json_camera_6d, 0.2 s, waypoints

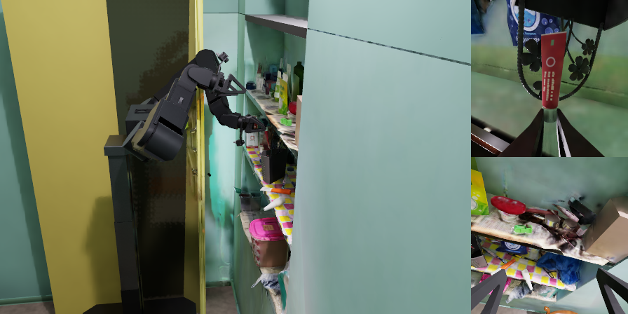R 12 -223 1484, 92 30 25, 24 7 -97, 99. L 120 -123 1850, 94 27 -19, 26 -24 94, 13. Camera 758, 0 -94 -34
{"right": {"position": [0.012, -0.223, 1.484], "rotation": [0.311, -0.950, 0.008, 0.238, 0.069, -0.969], "gripper": 0.099}, "left": {"position": [0.120, -0.123, 1.850], "rotation": [-0.204, 0.933, 0.296, 0.258, -0.241, 0.936], "gripper": 0.013}}

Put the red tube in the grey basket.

{"right": {"position": [0.012, -0.223, 1.484], "rotation": [0.311, -0.950, 0.008, 0.238, 0.069, -0.969], "gripper": 0.099}, "left": {"position": [0.122, -0.084, 1.872], "rotation": [-0.217, 0.925, 0.312, 0.258, -0.254, 0.932], "gripper": 0.000}}
